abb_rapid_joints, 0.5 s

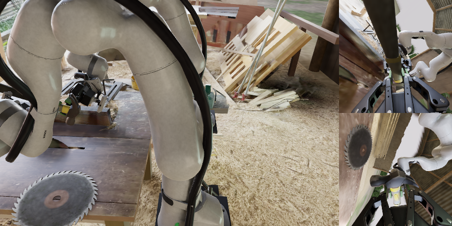R joints 18 20 -14 -136 97 86 86, 453 4 339, 0 100 5, -50 -4 87, 55. L joints -3 19 0 -125 -81 93 85, 484 14 350, -15 -98 -13, -50 -4 87, 31. Camera -6 819 823, 6 -86 -51, -100 -8 0
T_ROB_R: MoveAbsJ [18.1,19.8,-13.9,-136.1,97.3,85.5,86.4], vmax, fine, tool0;
T_ROB_R: g_MoveTo 55.5;
T_ROB_L: MoveAbsJ [-3.4,19.2,0.2,-125.1,-81.2,92.7,85.0], vmax, fine, tool0;
T_ROB_L: g_MoveTo 30.7;

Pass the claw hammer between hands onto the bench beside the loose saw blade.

T_ROB_R: MoveAbsJ [13.4,20.6,-17.4,-134.8,90.4,82.1,91.9], vmax, fine, tool0;
T_ROB_R: g_MoveTo 60.3;
T_ROB_L: MoveAbsJ [-2.1,14.7,3.4,-126.8,-71.6,94.5,81.6], vmax, fine, tool0;
T_ROB_L: g_MoveTo 0.1;
